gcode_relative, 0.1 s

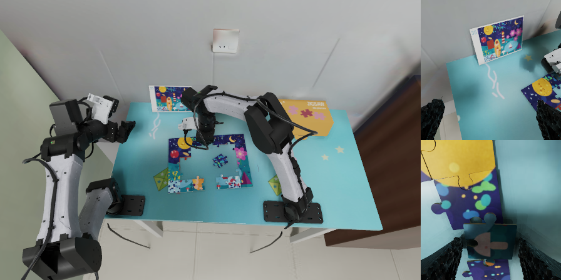R 282 4 13, 0 -1 -100, 100 -5 0, 58. L 231 282 198, 76 -33 -57, -39 -92 1, 94. Camera -195 -25 826, 50 1 -87, 4 -100 1

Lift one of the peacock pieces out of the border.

T1 G91 G1 X0.0 Y0.0 Z0.0 A0.0 B0.0 C0.0 S56.5
